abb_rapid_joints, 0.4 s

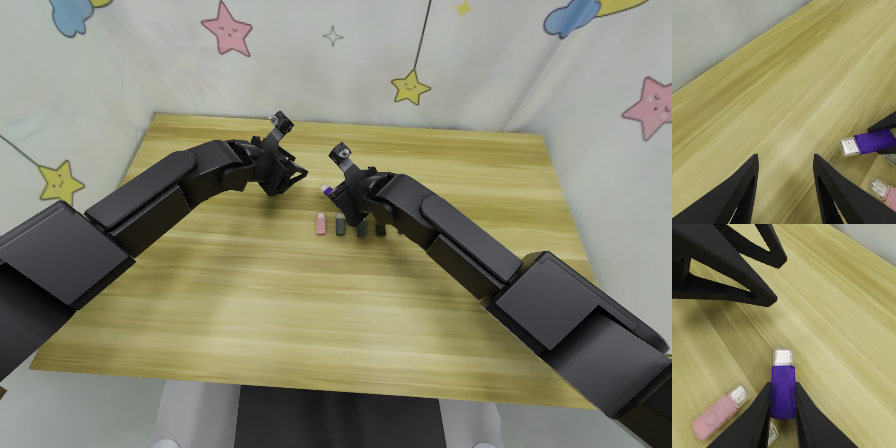R joints -22 16 45 -86 -26 6 42, 564 7 44, 52 55 -66, 73 -69 1, 17. L joints 34 -30 -51 77 41 -19 -29, 621 87 63, 48 -63 -61, -80 -60 -1, 43. Torso joints 60. Base. Camera 217 23 547, 48 -3 -88, -3 -100 1
T_ROB_R: MoveAbsJ [-21.5,15.9,44.8,-86.3,-25.7,5.5,42.3], vmax, fine, tool0;
T_ROB_R: g_MoveTo 17.3;
T_ROB_L: MoveAbsJ [34.2,-29.7,-51.3,76.5,40.9,-19.5,-29.3], vmax, fine, tool0;
T_ROB_L: g_MoveTo 42.6;
Set_torso [60.0];
Set_base [0.0,0.0,0.0];

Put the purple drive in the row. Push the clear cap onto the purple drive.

T_ROB_R: MoveAbsJ [-12.0,3.4,44.8,-91.0,-7.6,-21.1,47.3], vmax, fine, tool0;
T_ROB_R: g_MoveTo 0.0;
T_ROB_L: MoveAbsJ [25.5,-29.9,-43.6,85.0,38.4,-0.9,-34.3], vmax, fine, tool0;
T_ROB_L: g_MoveTo 43.5;
